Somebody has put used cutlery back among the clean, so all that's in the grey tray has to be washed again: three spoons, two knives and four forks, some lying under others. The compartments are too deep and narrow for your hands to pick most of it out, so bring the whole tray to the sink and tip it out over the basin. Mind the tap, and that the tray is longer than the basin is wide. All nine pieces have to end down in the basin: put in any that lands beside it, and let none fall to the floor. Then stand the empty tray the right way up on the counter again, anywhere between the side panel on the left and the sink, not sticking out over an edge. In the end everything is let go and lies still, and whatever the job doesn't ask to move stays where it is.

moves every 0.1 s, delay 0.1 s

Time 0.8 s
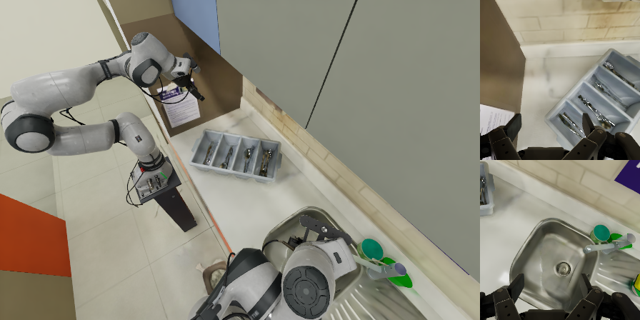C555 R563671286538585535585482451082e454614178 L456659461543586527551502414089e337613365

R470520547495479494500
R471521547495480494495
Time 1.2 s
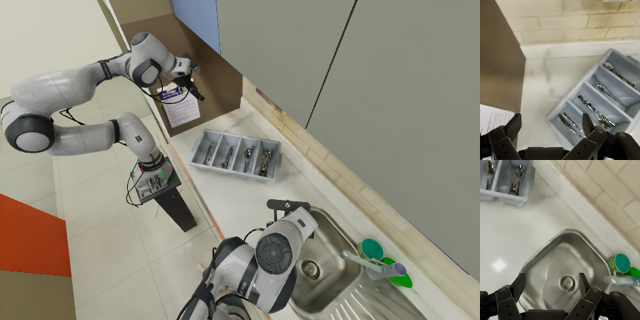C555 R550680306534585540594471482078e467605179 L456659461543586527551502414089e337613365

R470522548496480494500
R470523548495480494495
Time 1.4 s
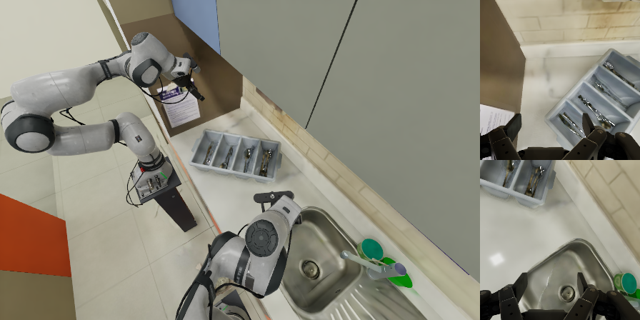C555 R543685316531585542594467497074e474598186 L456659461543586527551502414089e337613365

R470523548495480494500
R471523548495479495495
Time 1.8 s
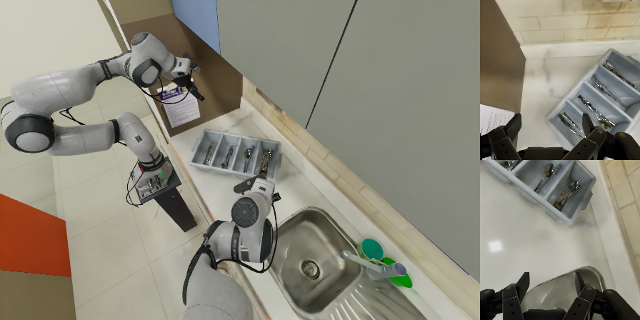C555 R530695335525586544587460529069e485587207 L456659461543586527551502414089e337613365

R472523546496480494500
R475523544496480494495
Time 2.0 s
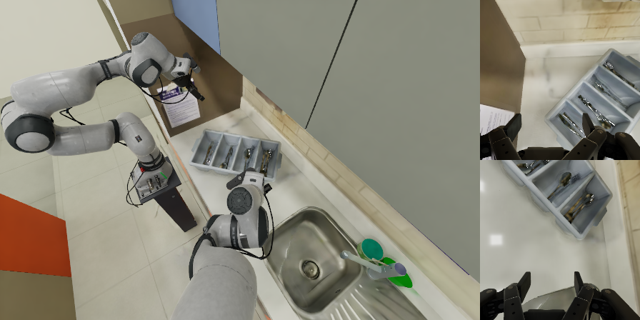C555 R524700344522587545579457543066e489585219 L456659461543586527551502414089e337613365

R477523544495479494500
R477523543495480494495
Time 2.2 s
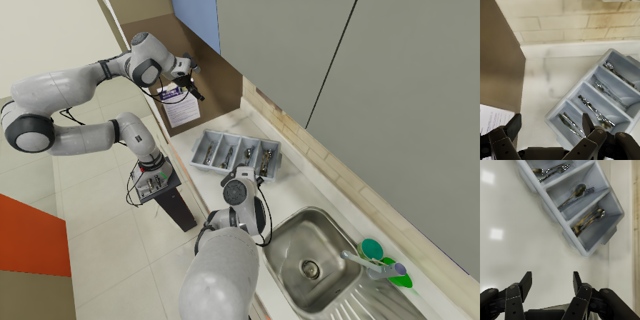C555 R518705353519587545570456557063e493584230 L456659461543586527551502414089e337613365

R477522542495480494500
R480522539495480494495
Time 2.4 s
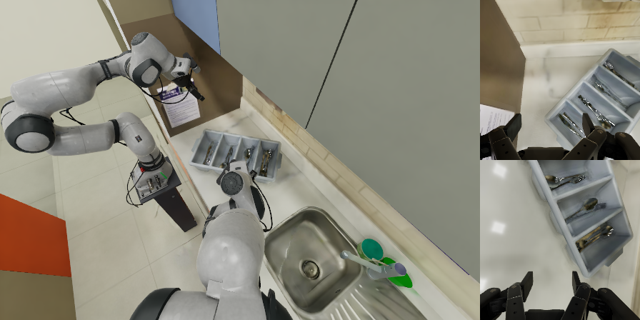C555 R513710361516588544558455568060e498586241 L456659461543586527551502414089e337613365

R482521538495480494500
R483520535495480494500
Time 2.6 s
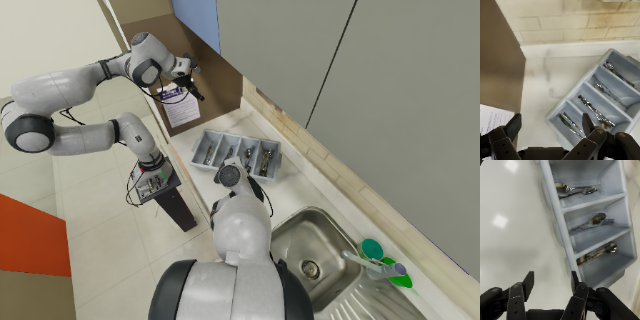C555 R508714369513589543544456578057e503588250 L456659461543586527551502414089e337613365

R484520533495480494500
R487519532497487496500
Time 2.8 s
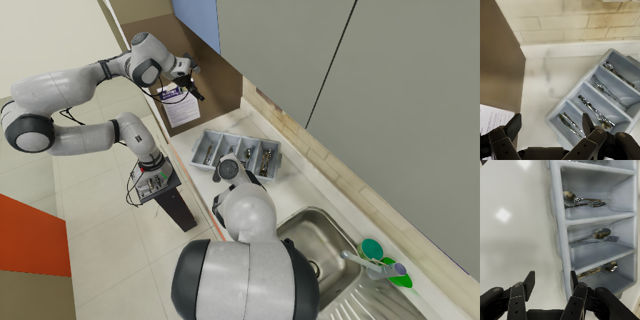C555 R505718376510590542530457585056e507592258 L456659461543586527551502414089e337613365

R489520532498494498500
R493516524
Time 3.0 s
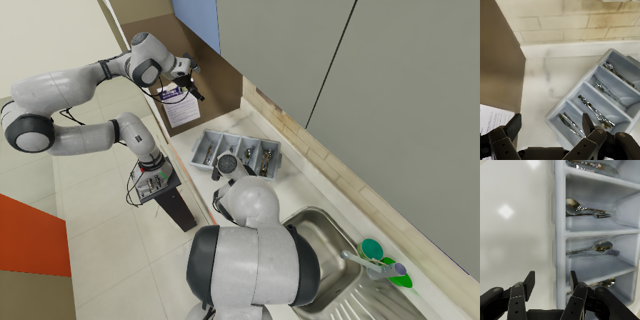C555 R502722382509591541522458588056e510595264 L456659461543586527551502414089e337613365

R495511517
R500504507
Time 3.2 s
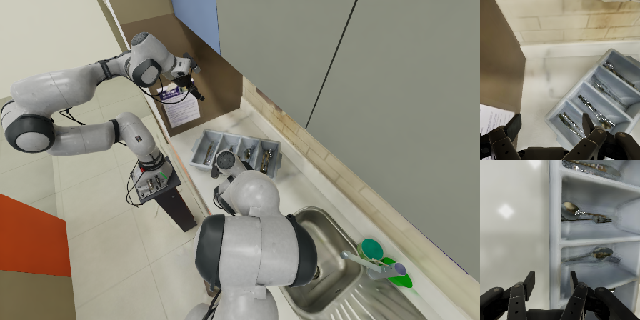C555 R500726386509591540521459589056e512599269 L456659461543586527551502414089e337613365

R501502502
R501500500
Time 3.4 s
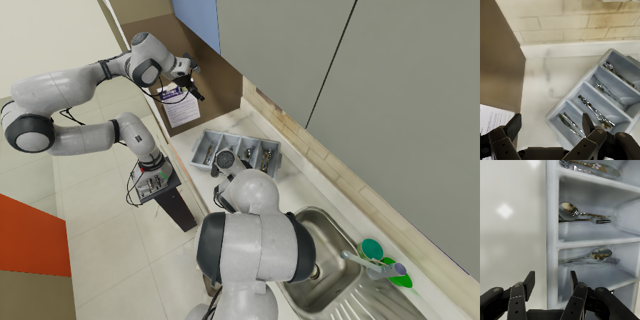C555 R500726388509591540521459589056e512600271 L456659461543586527551502414089e337613365

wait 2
R499514505
R498529509501501500500
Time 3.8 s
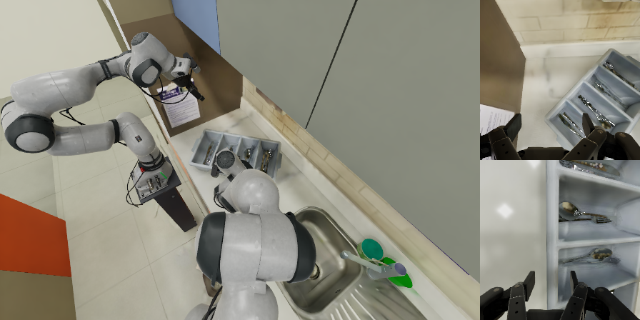C555 R500727388509591540521459589056e512600271 L456659461543586527551502414089e337613365

R498525509
R500522511
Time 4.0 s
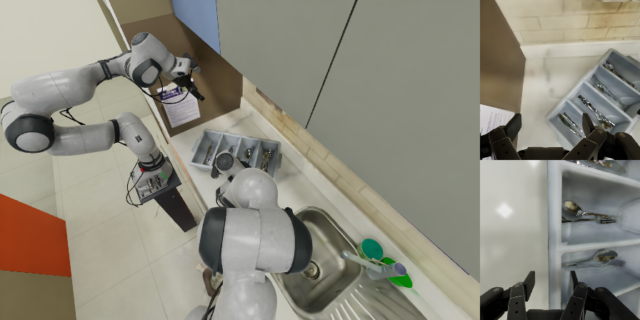C555 R500733389509591540522459588056e512603275 L456659461543586527551502414089e337613365

R503520514
R500525512
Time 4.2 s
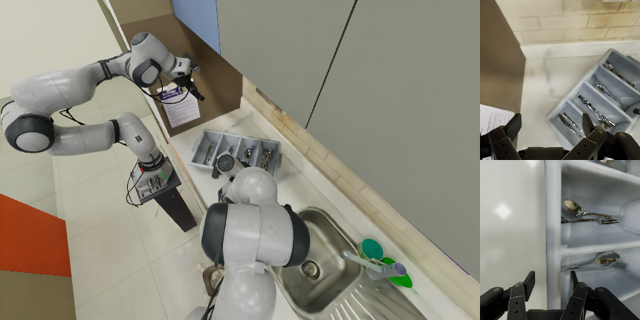C555 R500736391510591541522458588056e512606279 L456659461543586527551502414089e337613365

R499524513
R500515512
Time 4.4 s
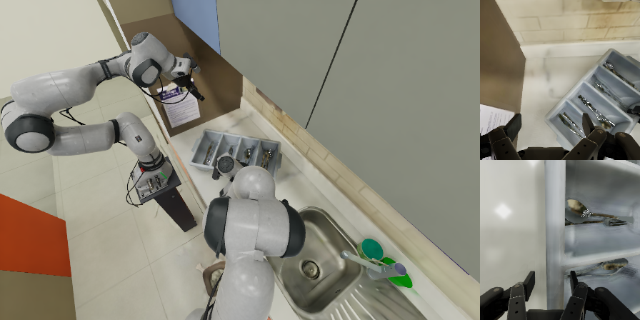C555 R500743393509591540522458588056e512610283 L456659461543586527551502414089e337613365

R496511508
R493508504
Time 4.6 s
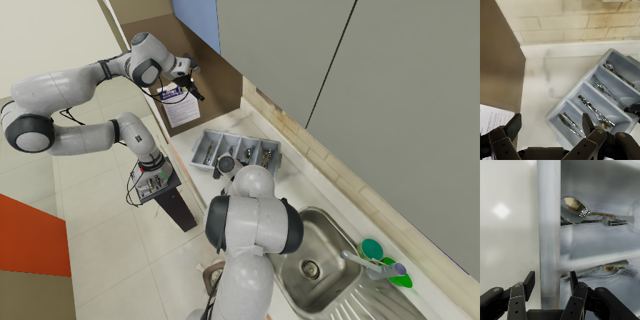C555 R500745395510591541522458588056e512612285 L456659461543586527551502414089e337613365

R497499502500500500460
R500498501500500500460
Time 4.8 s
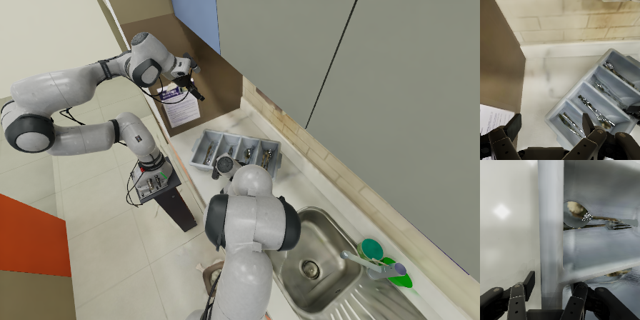C555 R498746396509591541522458588054e512614286 L456659461543586527551502414089e337613365

R500500500500500500460
R500501500500500500460
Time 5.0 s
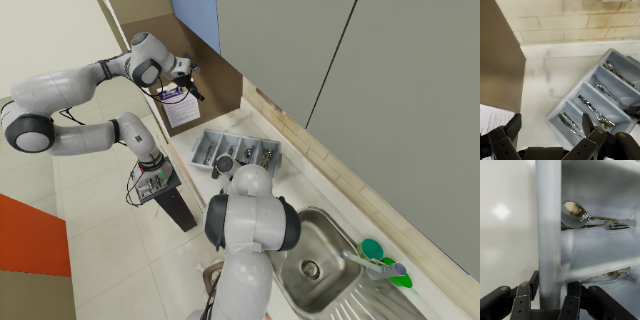C555 R498746396510591541522458588039e511613286 L456659461543586527551502414089e337613365

R500501500500500500467
R499501499500500501476
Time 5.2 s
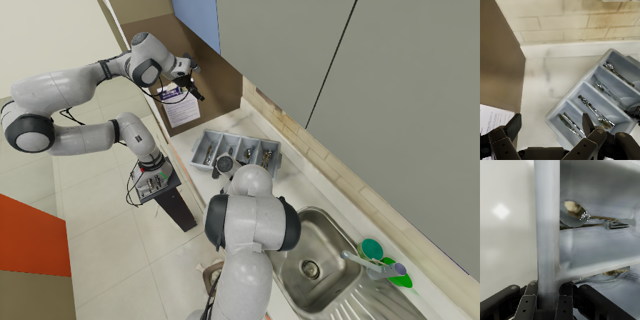C555 R499746396510591541522458588024e511613286 L456659461543586527551502414089e337613365

R499501499500499500477
R499501499500499500477
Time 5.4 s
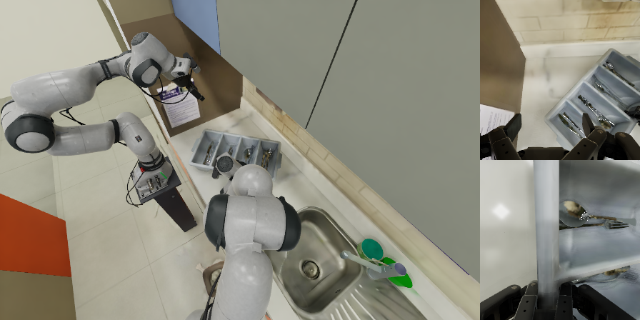C555 R499746396510591541522458588023e512613286 L456659461543586527551502414089e337613365

R499501499500500500477
R499501499
R499501499
R499501499
R499501499
R498494497
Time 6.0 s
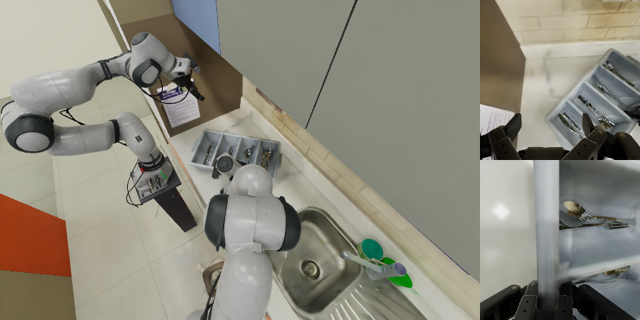C555 R499746396510591541522458588023e511613286 L456659461543586527551502414089e337613365

R497486496
R498472488
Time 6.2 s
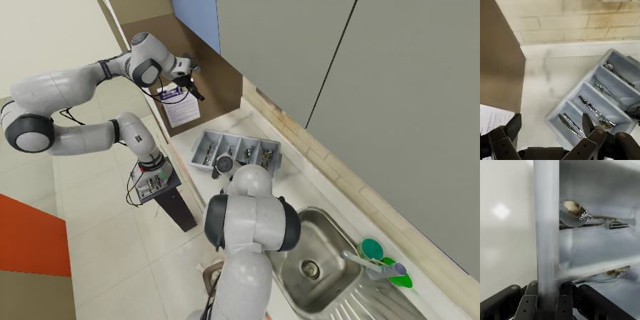C555 R498745395510591541522458588023e511612285 L456659461543586527551502414089e337613365

R502460483
R504469489
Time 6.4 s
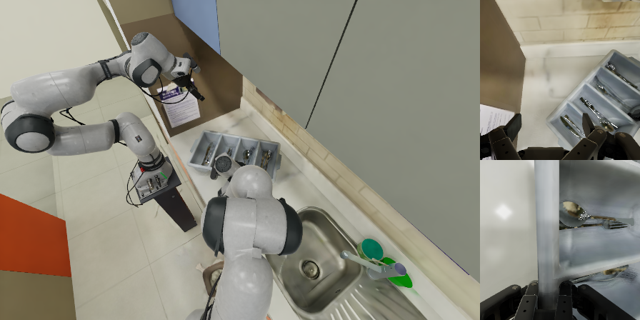C555 R497741392510591540522459588022e511609282 L456659461543586527551502414089e337613365

R502485498
R499498507
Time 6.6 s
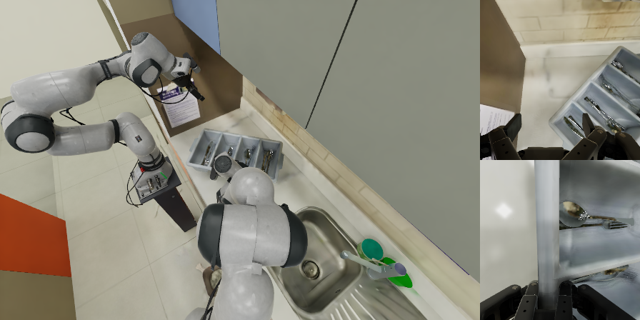C555 R498736389510591540522459588022e511604277 L456659461543586527551502414089e337613365

R500496507
R501490507
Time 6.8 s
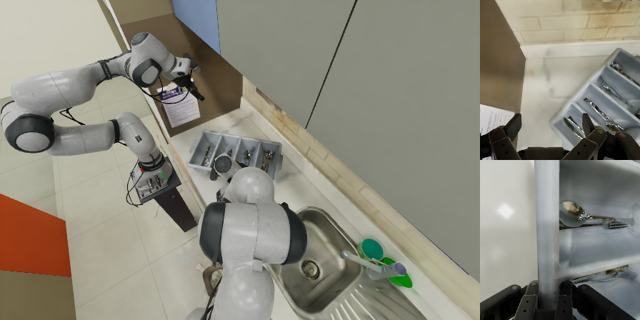C555 R498738389510591539522459589022e511605278 L456659461543586527551502414089e337613365

R501490506
R501491505
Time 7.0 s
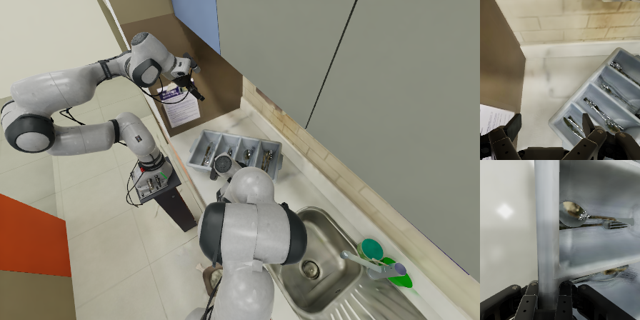C555 R498737389510591540522459589022e511605278 L456659461543586527551502414089e337613365

R501492505
R501491506
R501491506
R501491506
R501491506
R501492505
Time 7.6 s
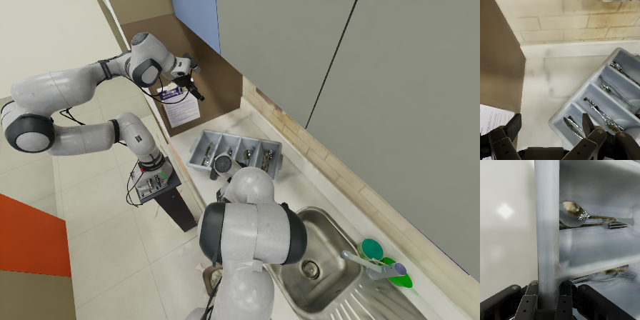C555 R498737389510591540522459589022e511605278 L456659461543586527551502414089e337613365

R501494504
R500498501
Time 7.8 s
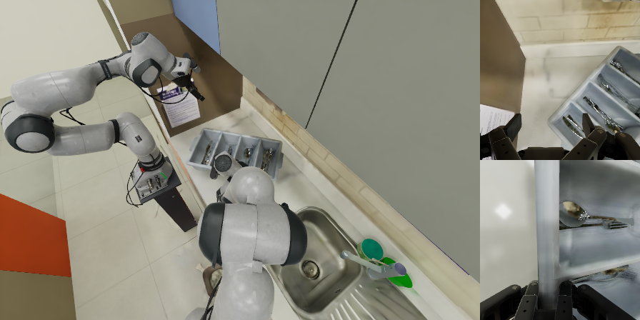C555 R498736390510591541522458588022e511605278 L456659461543586527551502414089e337613365

hold
R500498502
R500498502
R500498501
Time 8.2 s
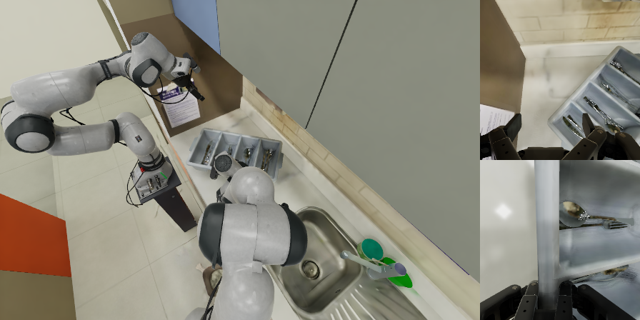C555 R498735390510591541522458588022e511605278 L456659461543586527551502414089e337613365

hold
hold
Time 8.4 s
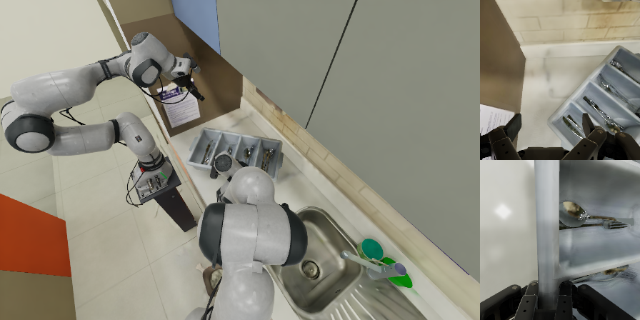C555 R498735391510591541522458588022e511605277 L456659461543586527551502414089e337613365

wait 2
R503495494498500501490
R505490487495501502490
R510481476492502502490
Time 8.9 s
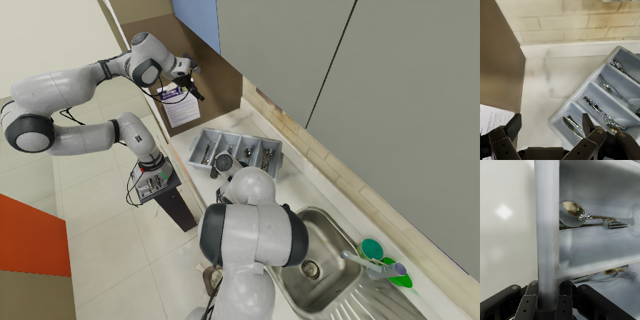C555 R499734389509591539523460589022e512604276 L456659461543586527551502414089e337613365

R512475470490503503490
R513468462489504505490
